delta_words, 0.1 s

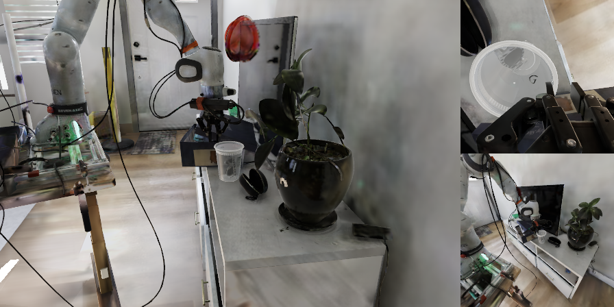R -65 405 1248, 0 100 1, -97 0 24, 28. Camera 567, 0 35 94, 100 0 0

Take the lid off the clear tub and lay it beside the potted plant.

R right 6 down 18 near 1 tipaway 0 open 1
